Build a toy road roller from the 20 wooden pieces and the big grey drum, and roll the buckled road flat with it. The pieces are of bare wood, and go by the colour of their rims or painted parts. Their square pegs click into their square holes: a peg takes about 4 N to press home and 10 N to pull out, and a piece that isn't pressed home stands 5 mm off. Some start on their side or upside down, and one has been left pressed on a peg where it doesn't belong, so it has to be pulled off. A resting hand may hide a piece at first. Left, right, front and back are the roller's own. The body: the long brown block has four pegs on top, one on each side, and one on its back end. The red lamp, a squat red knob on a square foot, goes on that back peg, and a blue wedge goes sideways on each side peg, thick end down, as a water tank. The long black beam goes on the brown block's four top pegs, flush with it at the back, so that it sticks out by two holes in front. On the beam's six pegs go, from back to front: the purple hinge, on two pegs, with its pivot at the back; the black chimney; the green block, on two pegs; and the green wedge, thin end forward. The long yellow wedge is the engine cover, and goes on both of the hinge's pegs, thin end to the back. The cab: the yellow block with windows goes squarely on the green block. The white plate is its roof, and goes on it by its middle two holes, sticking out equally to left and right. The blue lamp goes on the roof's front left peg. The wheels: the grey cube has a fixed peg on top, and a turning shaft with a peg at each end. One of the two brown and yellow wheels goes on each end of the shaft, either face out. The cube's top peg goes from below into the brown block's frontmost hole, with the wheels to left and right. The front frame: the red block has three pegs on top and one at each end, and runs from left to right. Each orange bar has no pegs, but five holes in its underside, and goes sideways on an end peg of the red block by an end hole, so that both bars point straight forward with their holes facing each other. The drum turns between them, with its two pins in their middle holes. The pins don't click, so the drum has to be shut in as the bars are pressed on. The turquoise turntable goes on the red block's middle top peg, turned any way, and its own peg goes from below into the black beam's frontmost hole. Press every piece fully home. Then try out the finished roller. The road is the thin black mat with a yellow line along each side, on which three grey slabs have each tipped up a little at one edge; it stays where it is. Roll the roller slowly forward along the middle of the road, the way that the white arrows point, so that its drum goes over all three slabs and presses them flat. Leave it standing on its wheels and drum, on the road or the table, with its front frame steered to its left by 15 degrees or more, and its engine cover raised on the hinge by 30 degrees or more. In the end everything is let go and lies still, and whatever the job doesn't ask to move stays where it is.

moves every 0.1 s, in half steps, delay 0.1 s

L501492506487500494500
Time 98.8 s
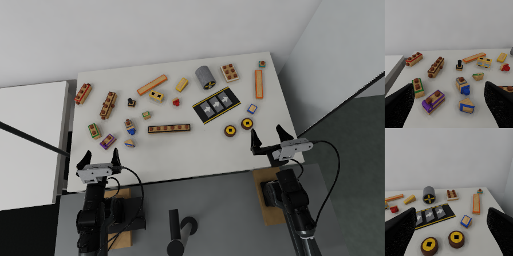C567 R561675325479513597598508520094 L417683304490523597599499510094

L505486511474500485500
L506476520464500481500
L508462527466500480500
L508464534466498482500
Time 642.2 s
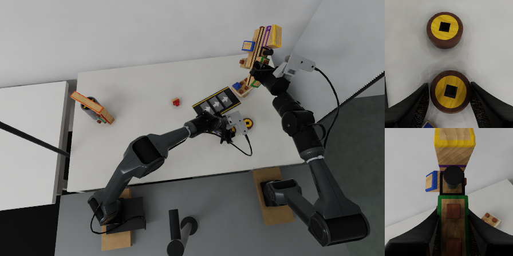C567 R552645369476539589589546504031 L538722340547586518535500406053

L499504497500500500460
L498504496499500502460
L497504498499500502460
L496504499
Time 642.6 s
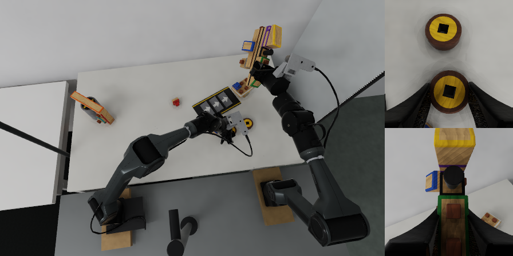C567 R552645369476539589589546504031 L538722340548586518535500406051

L497504498
L496504499
L497504498
L497504498
L497504498
L498504499
L498502499
L498502499
L498502499
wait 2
L492472502
L484444502497500501490
L483436503
L470420509497498491490
L461410512494498484490
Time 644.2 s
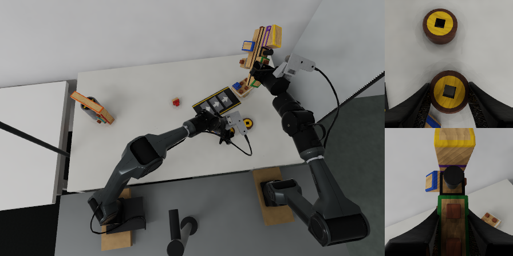C567 R552645369476539589589546504031 L535717338545588514534497406051

L453408510490500482490
R498522492489498505490 L448410506490500479490
R495544485482498510490 L448412499489502476490
R493560478475496512490 L450416496489502473490
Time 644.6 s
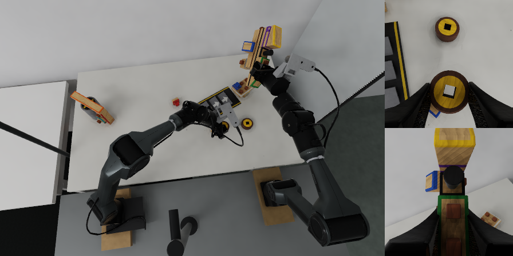C567 R552646368475541588588548502031 L526705339553584509534488407051

R490568472472496513490 L453416491491502470490
R487572465470494513490 L453414488492500468490
R485570464470494513490 L456416487493500467490
R482568462470492516490 L458414487494500465490
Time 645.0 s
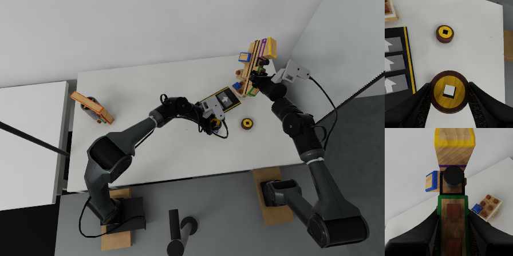C567 R551655364470551581584555497031 L517693337564576506532480407051

R478568457469492518490 L461414484497500465490
R475564457470492516490 L465418484497500465490
R470564451469490518490 L465416484501500462490
R465564448467488521490 L465414484502498461490
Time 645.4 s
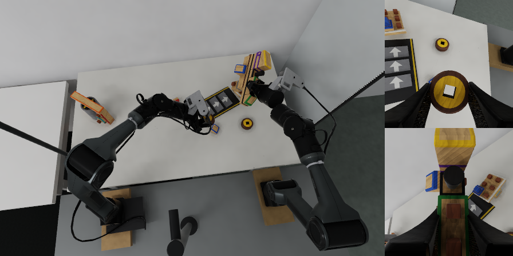C567 R548662359464557574580560492031 L510682336574567508531477408051

R466560449470488521490 L472424484501500462490
R460558445467486524490 L471422486504498462490
R453556438466482526490 L471418486505496460490
R455548444470484523490 L477430487504496464490
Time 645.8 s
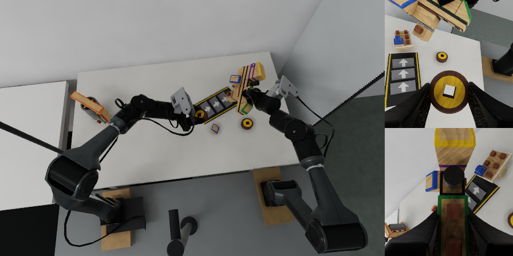C567 R545667353456561566573567487031 L503671335583554514530478407051

R448546434468480527490 L505472484500500474490
R440544427467478531490 L529514481496504481490
R446538436471480526490 L534522484493506486490
R445530435472478527490 L527510492493506488490
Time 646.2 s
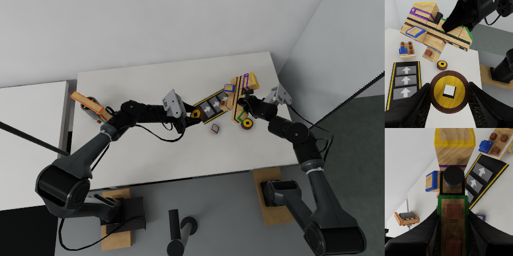C567 R540671346446561557566574483031 L501668333587546519531480407051

R444524436473478530490 L521500497491504489490
R441522433473476530490 L519498496491504489490
R448520441476478525490 L518498495491506489490
R450516445477478523490 L518498495491506489490
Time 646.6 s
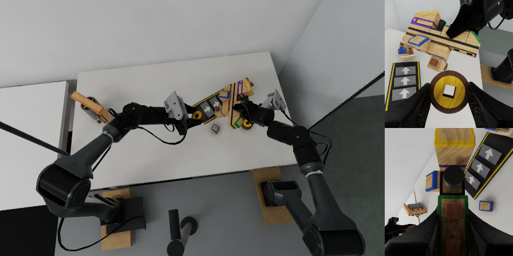C567 R536673341438559551559578481031 L502669333587545519531480407051

R451512446479478525490 L516496494492506490490
R450510445479478525490 L512494493496504492490
R451508444479478525490 L508492496499504494490
R451508444480478523490 L504492498
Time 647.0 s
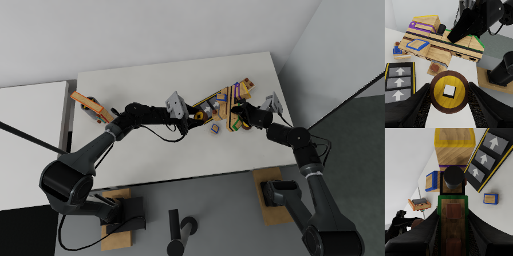C567 R534673339433557548555581480031 L503670332589542517529475408051

R451508444482476524490 L501496498
R450508445481476526490
R453506448480478523490
R455506451482478519490
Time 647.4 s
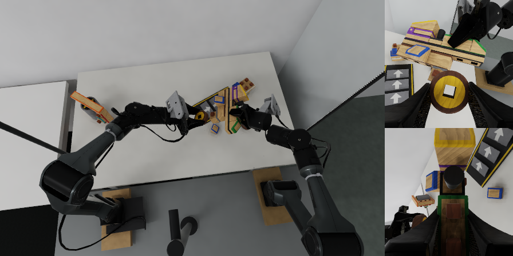C567 R533673337430555546552583479031 L504669332590541515527475407051

R458506455483480518490
R459506456483480518490
R459506456483480518490
R459506456483480518490
R463506459486480514490
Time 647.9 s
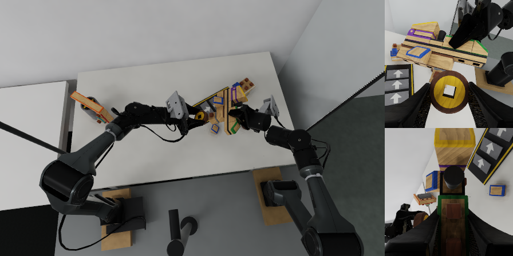C567 R531673335427553543549584478031 L504669332590541515527475407051

R470504466488484511490
R477504473490486508490
R486504481492490504490
R491504489496494502490
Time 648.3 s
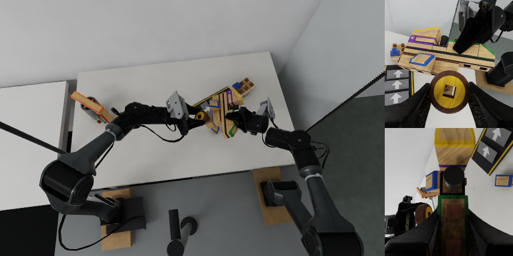C567 R529673332424552538547586478031 L504669332590541515527475407051

R493502493
hold
hold
hold
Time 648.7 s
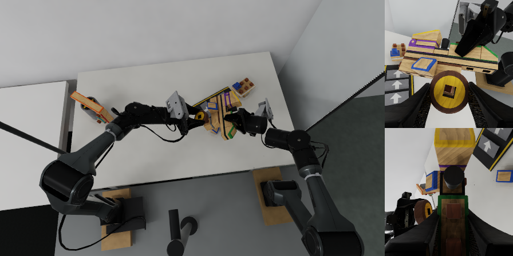C567 R528673331422552536547586478031 L504669332590541515527475407051

hold
L503506499498498499490
L503510499
L504516501
L506522499
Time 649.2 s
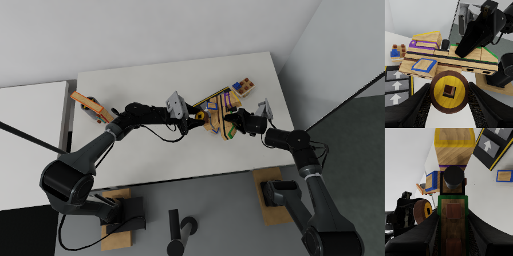C567 R528673331422552536547586478031 L504669332590540516527475407051

L507520497
L505516496
L505510496
L505508496
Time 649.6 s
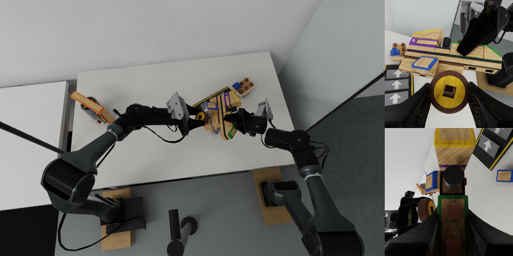C567 R528673331422552536547586477031 L505671332590540516528475407051

L503508495
L503508495
L502506497
L501504498
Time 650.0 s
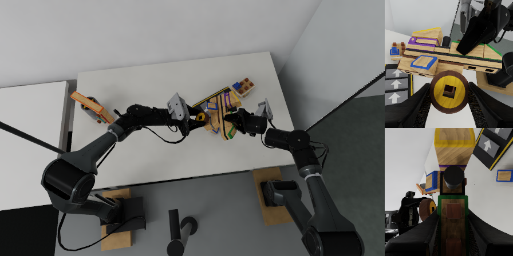C567 R528673331422552536547586477031 L505671332590541516528474408051

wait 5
L501502498
L502504497499498502490
L505504496
L504504498
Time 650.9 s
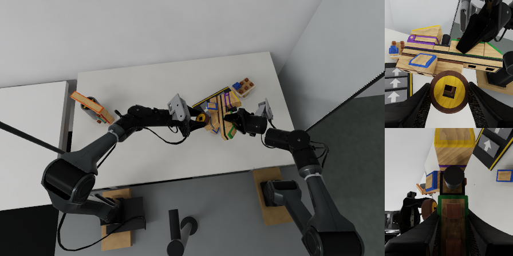C567 R528673331422552536547586477031 L505672331589542516529474408051

hold
L501500498
L501502498
L503502499
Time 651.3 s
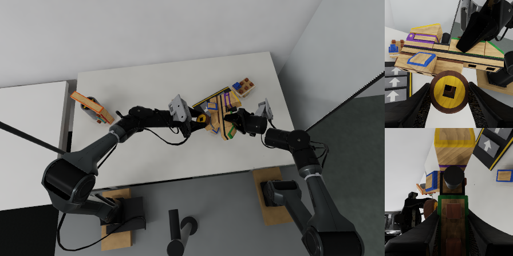C567 R528673331422552536547586477031 L506673331589542517529474408051

L503502499
hold
L503504499
L503504499
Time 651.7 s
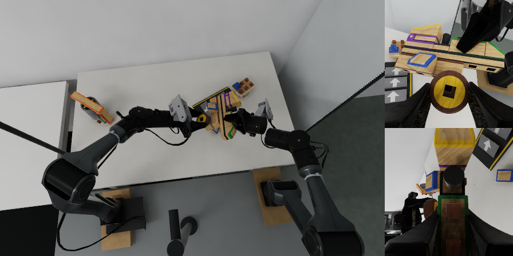C567 R528673331422552536547586477031 L506673331589542517530474408051

L504504501
L508504503
L510502507
L512502508
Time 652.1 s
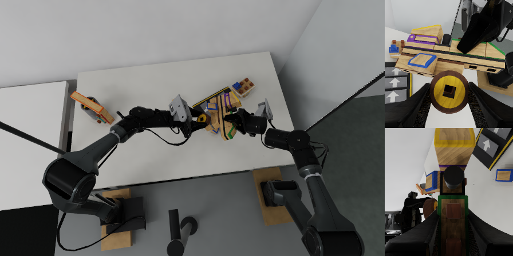C567 R528674331423552536547585477031 L506673332589542517530474408051

L512500508
L511502505
L509500504
L506498502
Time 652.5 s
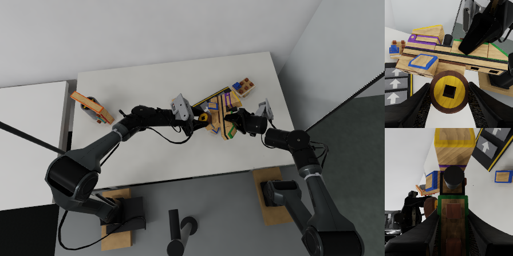C567 R528674332423552537547585477031 L507674333589542517530474408051

R499496497 L506498499
R498496496 L506496499
R498498496 L506498499
R498498496 L506498499
R498498496 L504498498
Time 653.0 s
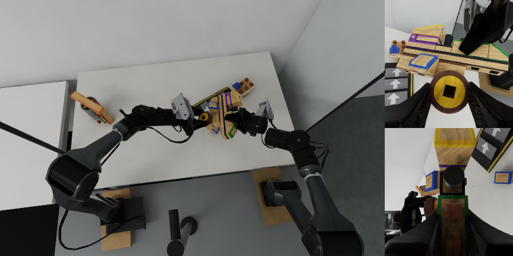C567 R528674332423552537547585476031 L508674333589542517530474408051

R498498496 L502498497
R496498495
R496498495
R498498496
R498498496
R497498498 L502500501498504503490
R497498498 L501500503493508507490
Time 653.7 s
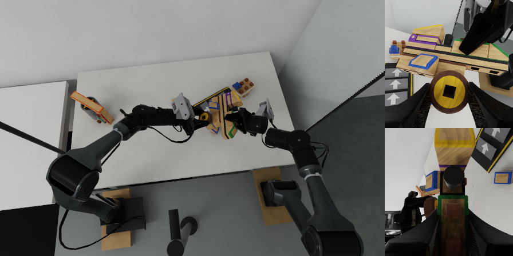C567 R529674332423552537547585477031 L508674333589542517530474408051

R497498498 L501500503487512513490
R495500497 L500502500480512516490
R495500497 L498502499478512515490
R495500497 L498502499478510515490
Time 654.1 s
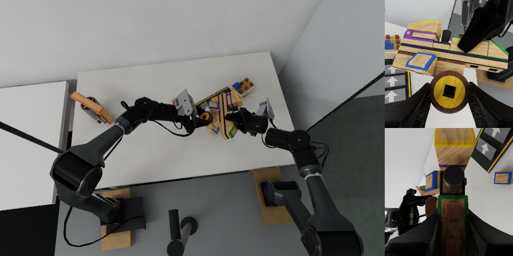C567 R529674332423552537547585477031 L508674333586550508525471408051

R497500498 L497500501483508511490
L497500501487504508490
R498484503502500504490 L502514494489502505490
R496470507504502508490 L505530484489502505490
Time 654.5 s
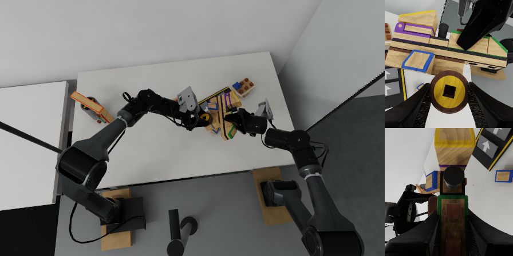C567 R528674331423552536547585477031 L508674332583556498521466408051

R493456510507502512490 L509542479487502506490
R491444513510504514490 L509554475486504507490
R492448512510504514490 L507550478488506511490
R494450513508504513490 L507548478490510515490
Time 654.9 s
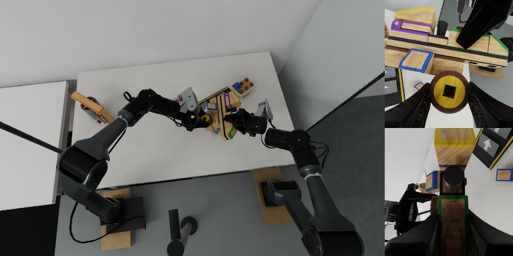C567 R528673331422552535547585477031 L508675332582557497521465409051

R494450513509504511490 L509548479492502512490
R492450512511504512490 L509548479496494507490
R492450512511504512490 L508548481493494500490
R492448512511504512490 L507546483489498495490
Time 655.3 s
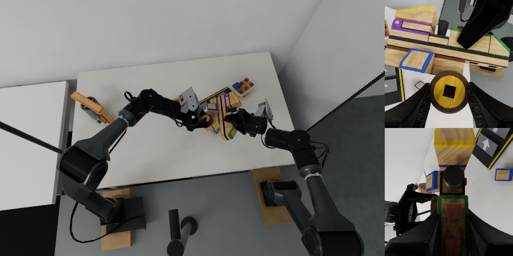C567 R528674331423553535547585477031 L508675332582558498522464409051

R492448512511504512490 L505544482487508498490
R492448512510502514490 L503540481483516503490
R492448512510502514490 L504540479482512512490
R491448511510502514490 L505540477484506521490
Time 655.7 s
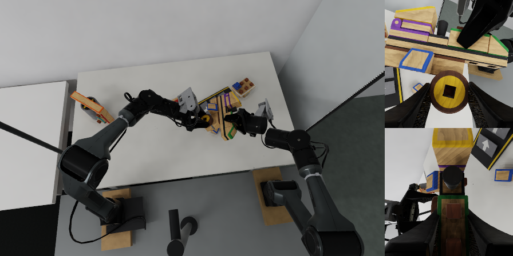C567 R528674331423553535547585477031 L509676332583555495519462409051

R493462510508502510490 L502528487491498513490
R496472509506502506490 L499518494496496507490
R497480508507502504490 L498512499502496501490
R499480509507502504490 L498512499
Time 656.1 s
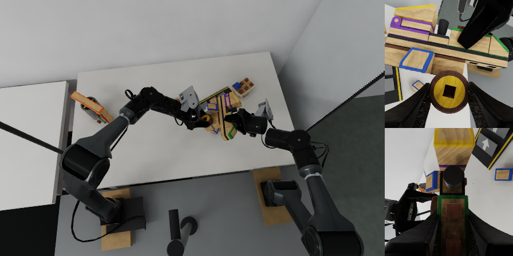C567 R528674331422552535547585476031 L509675332581558494521461410051

R499486509505502503490 L498508503503494499490
R502492508503502502490 L498504506504492498490
R502496508503502499490 L496498509505492496490
R503500507 L497494512505490496490
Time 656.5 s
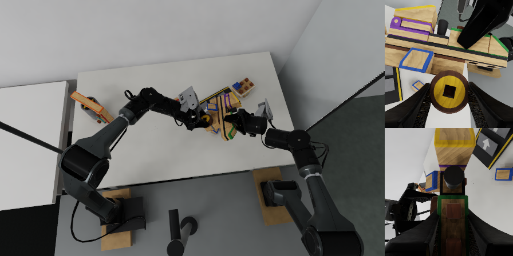C567 R528674331422552535547585477031 L508675332582557494521462410051

R504506508501502498490 L497490515506490494490
R506510506499502497490 L497484519507488493490
R506510506 L497484519507488493490
R506508506 L497486519506488494490
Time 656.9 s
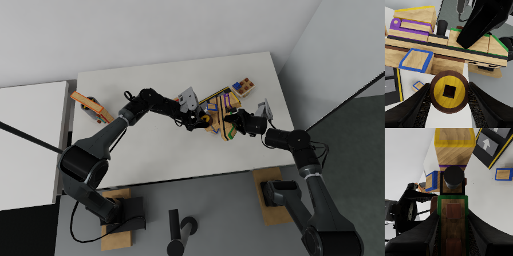C567 R528674331422552535547585477031 L508675331582557495520463409051

R506510506 L497484519506488494490
R506510506 L497484519505488496490
R506508506 L497486519505488496490
R506508506 L497486519503490495490
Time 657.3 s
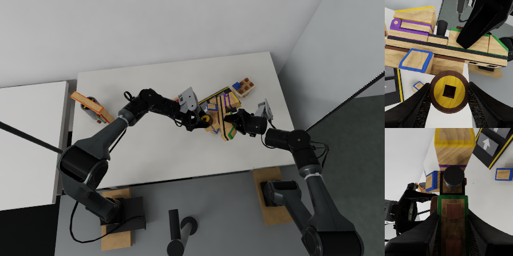C567 R528674331422552535547585477031 L508675331582557496520464409051

R506510506 L496486517503492495490
R506510506 L497488515503492495490
R505510503 L497490512502494497490
R504508501 L497490508
